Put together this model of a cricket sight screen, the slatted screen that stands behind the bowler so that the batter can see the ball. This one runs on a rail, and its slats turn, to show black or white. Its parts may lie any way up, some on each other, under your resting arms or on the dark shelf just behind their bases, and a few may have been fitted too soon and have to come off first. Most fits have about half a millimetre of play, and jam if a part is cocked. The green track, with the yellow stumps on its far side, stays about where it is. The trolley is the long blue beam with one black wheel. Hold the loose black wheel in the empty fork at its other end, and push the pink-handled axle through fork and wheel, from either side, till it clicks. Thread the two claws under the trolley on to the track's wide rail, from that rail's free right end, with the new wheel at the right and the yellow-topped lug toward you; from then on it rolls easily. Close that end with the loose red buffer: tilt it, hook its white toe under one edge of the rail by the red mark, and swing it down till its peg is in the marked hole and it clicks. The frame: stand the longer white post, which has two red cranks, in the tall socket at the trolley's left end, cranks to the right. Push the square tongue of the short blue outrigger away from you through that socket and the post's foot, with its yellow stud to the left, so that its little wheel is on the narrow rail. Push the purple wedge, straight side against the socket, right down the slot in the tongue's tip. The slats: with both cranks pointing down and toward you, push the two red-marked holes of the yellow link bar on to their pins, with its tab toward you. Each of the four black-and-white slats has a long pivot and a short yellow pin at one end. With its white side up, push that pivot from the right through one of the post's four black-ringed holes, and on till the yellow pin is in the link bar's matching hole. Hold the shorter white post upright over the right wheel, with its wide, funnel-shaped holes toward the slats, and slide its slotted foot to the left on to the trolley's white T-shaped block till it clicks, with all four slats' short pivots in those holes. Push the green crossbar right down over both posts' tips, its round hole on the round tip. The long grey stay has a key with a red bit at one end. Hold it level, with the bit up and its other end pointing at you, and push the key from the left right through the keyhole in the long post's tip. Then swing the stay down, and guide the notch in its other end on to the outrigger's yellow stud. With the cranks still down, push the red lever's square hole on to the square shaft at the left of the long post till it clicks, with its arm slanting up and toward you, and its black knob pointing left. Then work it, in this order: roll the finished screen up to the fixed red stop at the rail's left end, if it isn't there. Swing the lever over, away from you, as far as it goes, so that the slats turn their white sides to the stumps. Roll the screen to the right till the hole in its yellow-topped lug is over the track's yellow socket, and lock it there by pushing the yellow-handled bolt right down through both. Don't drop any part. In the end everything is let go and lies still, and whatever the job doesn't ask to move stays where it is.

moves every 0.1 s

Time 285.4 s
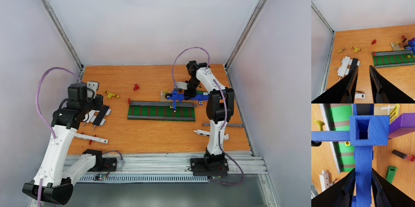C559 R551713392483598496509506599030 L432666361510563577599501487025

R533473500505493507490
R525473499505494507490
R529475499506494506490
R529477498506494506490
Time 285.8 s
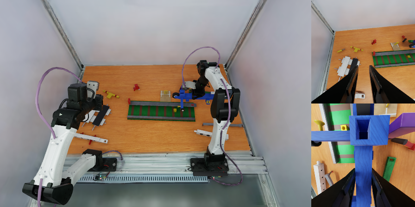C559 R563713393481598496507505600030 L432666361510563577599501487025

R532479497506493507490
R525479496506494506490
R528484494506496506490
R527489492506496505490
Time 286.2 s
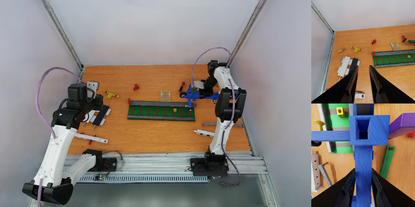C559 R574713394480598498506503600030 L432666361510563577599501487025

R530494491506496506490
R522491493506496505490
R518495493506497505490
R509499492505497505490
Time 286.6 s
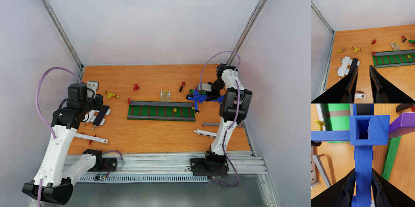C559 R585717391478597498507503600030 L432666361510563577599501487025

R503503489504497505490
R501498492505498505490
R499495496506498504490
R497493499506498504490
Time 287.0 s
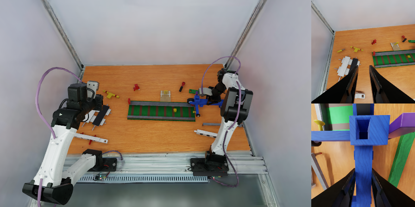C559 R586723388476597496506505600030 L432666361510563577599501487025

R494493499506498504490
R493491499506498504490
R493491498505498504490
R493490498504499504490
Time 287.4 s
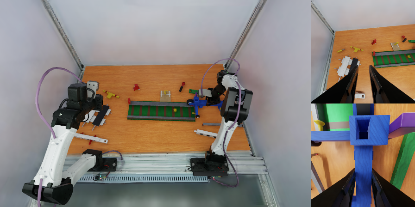C559 R586726388475597497505504600030 L432666361510563577599501487025

R495491497504499503490
R495493496503499502490
R497493496503499501490
R499492496
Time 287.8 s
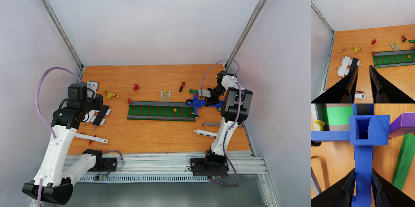C559 R584727388472596498505503600030 L432666361510563577599501487025

R500491496
R500490496
R501490496
R501490496
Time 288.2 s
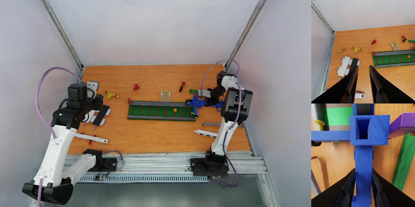C559 R584727388472596499505503600030 L432666361510563577599501487025

R501490496
R500491497
R498493498
R497495499
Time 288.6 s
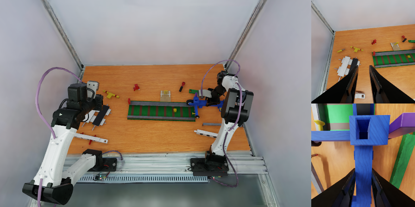C559 R585725387475597500504501600030 L432666361510563577599501487025

R497497498
R497498499
R497499500
R497499501
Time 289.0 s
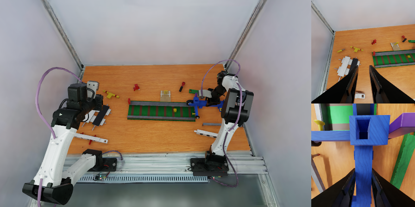C559 R585725387475597499504502600030 L432666361510563577599501487025

R498499501
R498499502
R499499502
hold
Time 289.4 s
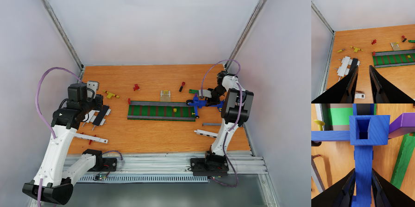C559 R585724387474596499504502600030 L432666361510563577599501487025

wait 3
R499502502
R497504502501499500490
R497506502
R496508501501500501490
R496508500
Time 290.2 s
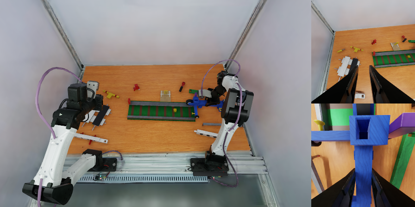C559 R584725387473596500504501600030 L432666361510563577599501487025

R494508499
R493506500
R491505501
R490504502
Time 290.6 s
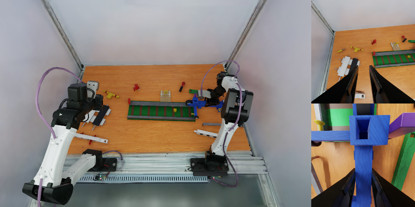C559 R583726387472596500504501600030 L432666361510563577599501487025

R489503501
R489503501
R490503501
R490503500
